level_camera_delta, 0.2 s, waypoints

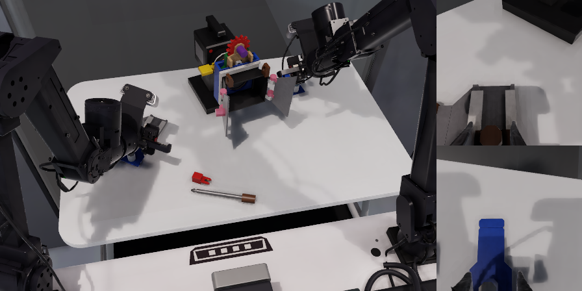R 191 649 778, -21 78 59, 94 0 35, 29. L -153 668 623, 28 53 80, 93 7 -37, 30. Camera 698, 0 76 65, 100 0 0

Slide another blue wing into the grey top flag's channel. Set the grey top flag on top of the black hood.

R500500500500500500501 L501497501501501499501
